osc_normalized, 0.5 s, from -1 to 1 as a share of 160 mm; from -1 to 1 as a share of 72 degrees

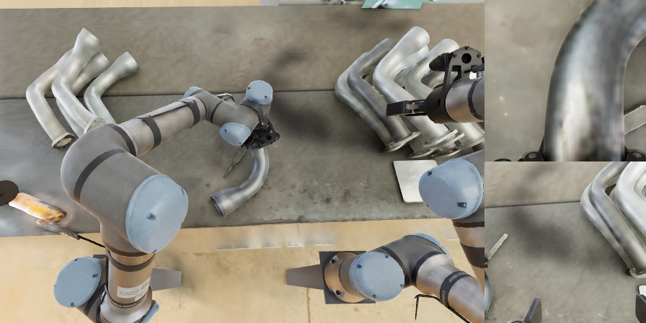R 371 -439 427, 47 2 -88, 1 -100 -2, 88. L 481 -87 55, -1 1 -100, -47 88 1, 58. Camera 1 -22 970, 40 -2 -91, -2 -100 2

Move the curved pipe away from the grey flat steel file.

[0.000, 0.000, 0.000, 0.000, 0.000, 0.000, -1.00, 0.180, 0.121, 0.096, 0.001, 0.001, 0.263, 0.59]
